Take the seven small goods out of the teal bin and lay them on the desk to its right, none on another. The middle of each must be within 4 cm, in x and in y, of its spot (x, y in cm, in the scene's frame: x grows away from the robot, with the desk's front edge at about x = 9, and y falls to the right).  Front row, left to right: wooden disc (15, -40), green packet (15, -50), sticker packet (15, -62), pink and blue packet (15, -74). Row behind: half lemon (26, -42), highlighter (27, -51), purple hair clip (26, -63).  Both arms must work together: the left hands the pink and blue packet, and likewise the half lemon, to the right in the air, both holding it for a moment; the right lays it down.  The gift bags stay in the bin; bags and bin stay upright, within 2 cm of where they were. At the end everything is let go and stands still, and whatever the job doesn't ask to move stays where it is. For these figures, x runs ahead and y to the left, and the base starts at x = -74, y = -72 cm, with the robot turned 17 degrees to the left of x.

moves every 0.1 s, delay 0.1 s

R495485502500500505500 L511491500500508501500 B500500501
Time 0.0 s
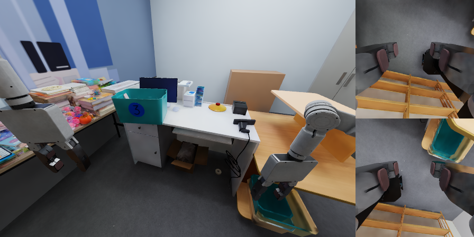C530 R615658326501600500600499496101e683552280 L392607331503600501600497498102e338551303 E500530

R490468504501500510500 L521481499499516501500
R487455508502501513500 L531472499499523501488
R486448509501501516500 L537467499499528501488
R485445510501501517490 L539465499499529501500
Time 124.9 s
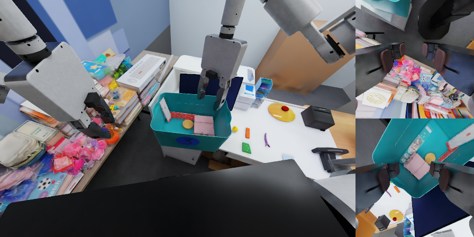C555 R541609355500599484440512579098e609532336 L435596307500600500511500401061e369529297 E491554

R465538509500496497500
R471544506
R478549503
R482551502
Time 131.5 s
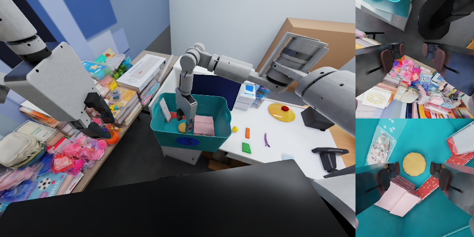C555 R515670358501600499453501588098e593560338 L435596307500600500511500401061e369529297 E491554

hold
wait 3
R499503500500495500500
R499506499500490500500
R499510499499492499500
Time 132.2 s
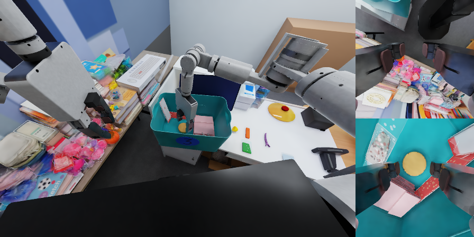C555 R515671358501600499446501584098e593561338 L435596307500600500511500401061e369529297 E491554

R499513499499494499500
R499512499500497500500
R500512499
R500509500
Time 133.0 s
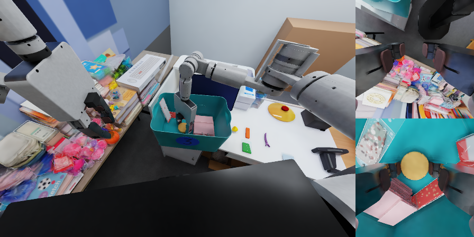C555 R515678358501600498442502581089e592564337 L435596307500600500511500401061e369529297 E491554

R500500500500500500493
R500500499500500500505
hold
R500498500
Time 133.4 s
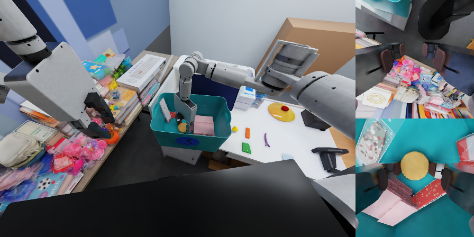C555 R515678358501600498442502581079e592564337 L435596307500600500511500401061e369529297 E491554

R500496500
R500491500
R500486501
R500478501
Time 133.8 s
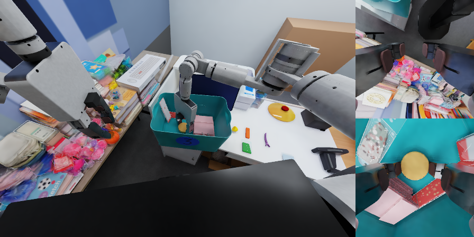C555 R515675358502600498442503581079e592562338 L435596307500600500511500401061e369529297 E491554

R500472500
R499475501
R499479501
R500489501
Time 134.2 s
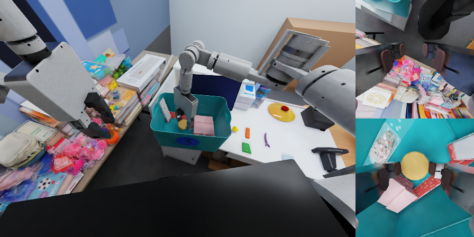C555 R515666358502600498442503581079e591558338 L435596307500600500511500401061e369529297 E491554

R500498501
hold
hold
R505487499
R509474497
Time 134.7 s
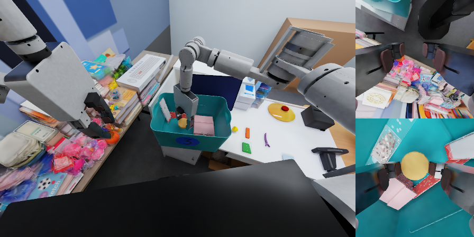C555 R516662357502600498442503581079e593555338 L435596307500600500511500401061e369529297 E491554

R513461498
R516452497
R518447497
R519445497
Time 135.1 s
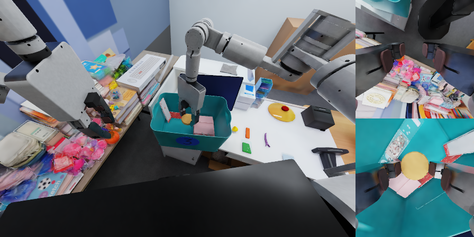C555 R522646355502600498442503581079e597547338 L435596307500600500511500401061e369529297 E491554

R519445497
R519446497
R525448495
R530450493
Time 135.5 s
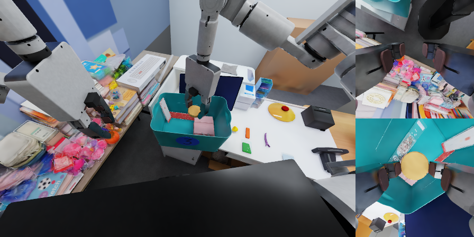C555 R531622353502600498442503581079e604535337 L435596307500600500511500401061e369529297 E491554

R537457490
R543464487
R548474486
R552481485
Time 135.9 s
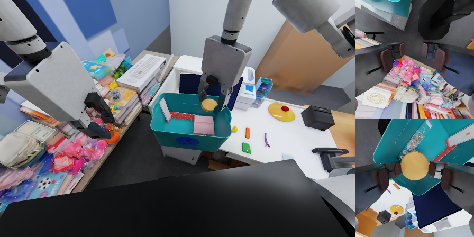C555 R547605348502600498442503581079e618527334 L435596307500600500511500401061e369529298 E491554

R554490483
R555496482
R556501482e556501478
R556504481e555504474
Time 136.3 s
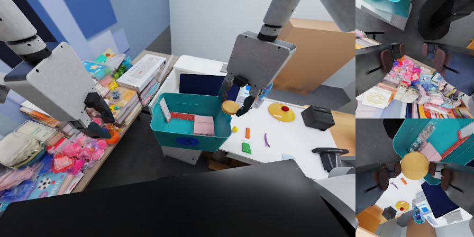C555 R571601340501600498442503581079e640527328 L436596307499600500511500401061e369529298 E491554

R552514483
R548525484500502500500
R535533488500515500500
R525538492500527500500
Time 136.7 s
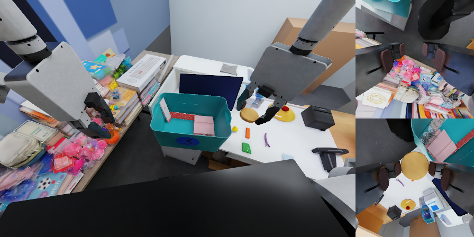C555 R592608333501600499447502585079e661531317 L436596307499600500511500401061e369529298 E491554

R515546494500529500500
R509553496501528500500
R505556497500527500500e516511486
R503558497500528500500e511510490
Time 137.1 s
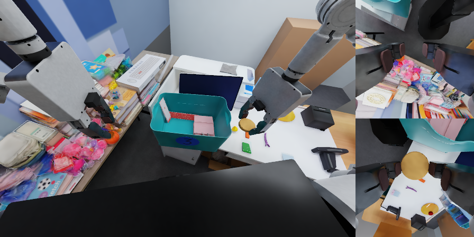C555 R596629331500600499488501599079e671538310 L436596307499600500511500401061e369529298 E491554

R503556497500528500500
R502553497499528500500
R502552496499517500500
R501550496500506500500
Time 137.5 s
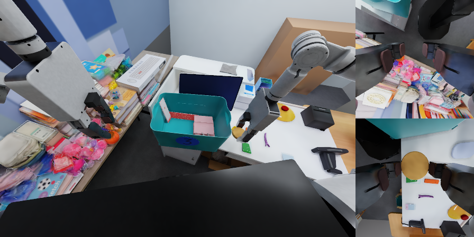C555 R597655332499600500530500595079e675544308 L436596307499600500511500401061e369529298 E491554

R501545497e498506503
R501540497e496503505
R502529498
R501521498
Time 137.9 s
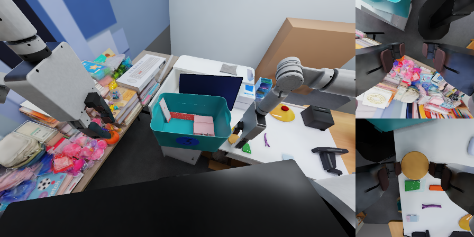C555 R597671331500600500532500595079e675548308 L436596307499600500511500401061e369529298 E491554

R500517499
R500516499
R500509498499500500511e496495504
R500502498499500500511e497490503
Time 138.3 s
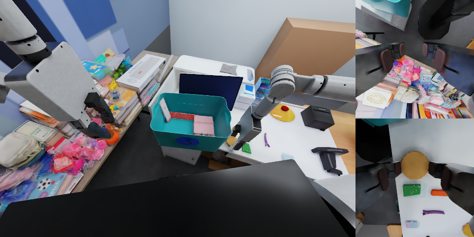C555 R597679330500600499532501595086e674550309 L436596307499600500511500401061e369529298 E491554

R501499501500500499511
R500499501501500500510
hold
hold
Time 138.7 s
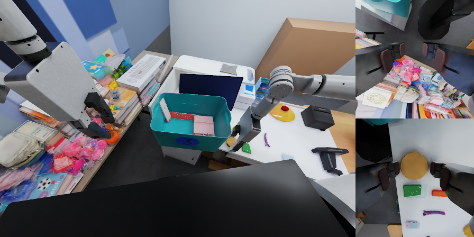C555 R597678331500600499532501595097e673548310 L436596307499600500511500401061e369529298 E491554

hold
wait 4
R500489500
R500478500
R499465502
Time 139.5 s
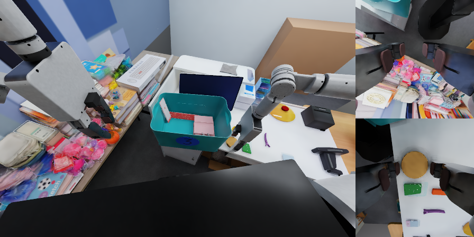C555 R597675330500600499532501595097e674546309 L436596307499600500511500401061e369529298 E491554

R500456502
R499448503e500474495
R499443503e498471494
R500441505
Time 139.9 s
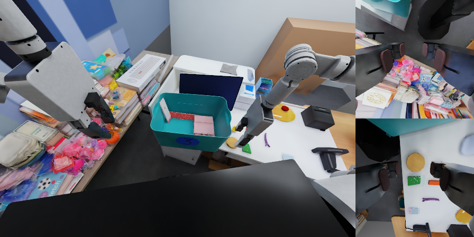C555 R598652329500600499533501595097e675537306 L436596307499600500511500401061e369529298 E491554

R499441504
R498440503
R497440503
R488443503
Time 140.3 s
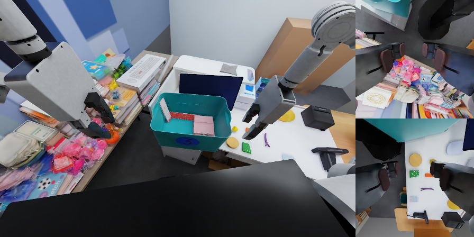C555 R597630330500600499533501595097e673529305 L436596307499600500511500401061e369529298 E491554

R479445501
R475460501499488500495e473475514
R474474501498477500495e471482518
R472482500497474499500
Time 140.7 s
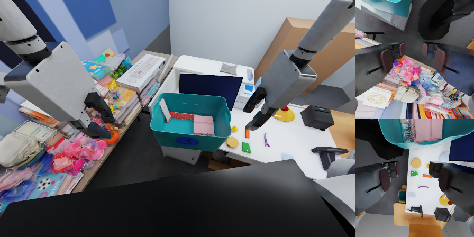C555 R589609330500600498520502598091e664519309 L436596307499600500511500401061e369529298 E491554

R469487499496472500500
R465492498496471500500
R463495499497471500500
R460498498496471500494
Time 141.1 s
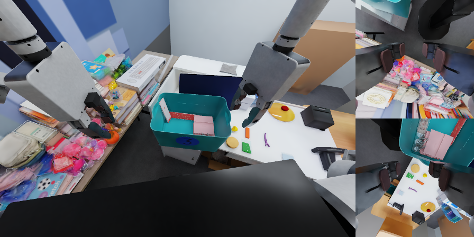C555 R575604330502600493476507597091e648516319 L436596307500600500511500401061e369529298 E491554

R459500498496471499494
R462504498496471500500
R464507497496471500500
R466511498497472500500
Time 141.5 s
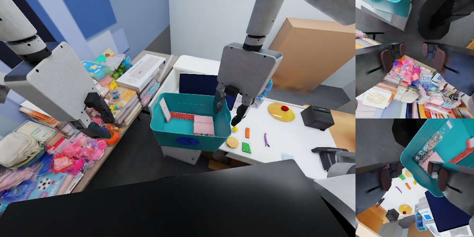C555 R559605329506599489436512576084e628517328 L436596307500600500511500401061e369529297 E491554

R468513498497472500500
R468522498497481499500
R465530498498490499500
R469540499499495500500
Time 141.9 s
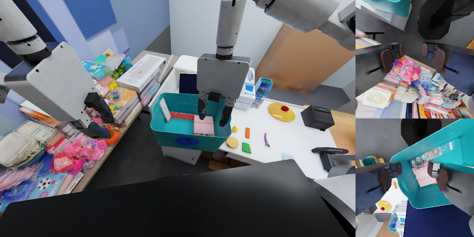C555 R543614329511599488414515548084e610523334 L436596307500600500511500401061e369529297 E491554

R473547499
R480550499
R485552500
R487552499
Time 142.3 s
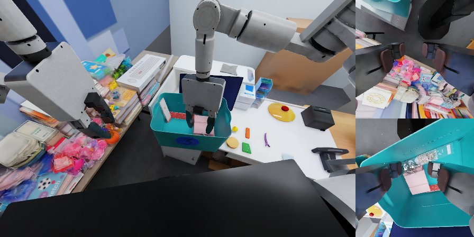C555 R533635329510599488413515547084e601533337 L436596307500600500511500401061e369529297 E491554

R486551499
R489541499
R492532499
R496516499
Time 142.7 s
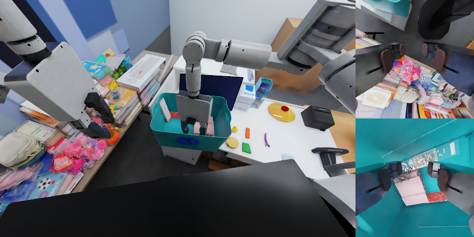C555 R528652329510599488413515547084e597542338 L436596307500600500511500401061e369529297 E491554

R499503499
hold
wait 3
R502510499500500500484
R503519498500500500484
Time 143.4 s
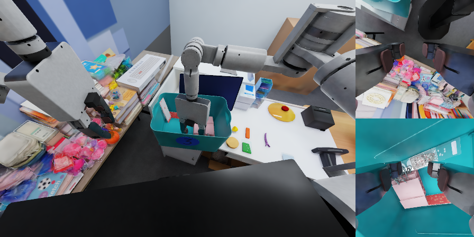C555 R527656329510599488413515547069e597545338 L436596307500600500511500401061e369529297 E491554

R504524497500500500480
R504526497500500500481
R505526496500500500474
R505526496500500500477
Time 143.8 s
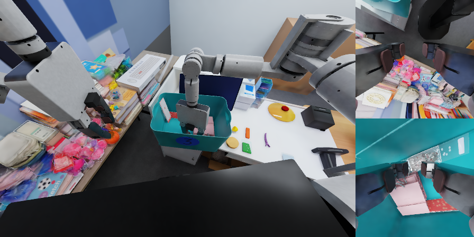C555 R529665329510599488413515547035e598549339 L436596307500600500511500401061e369529297 E491554

R504523498
R502521498
R501515499
R501510499
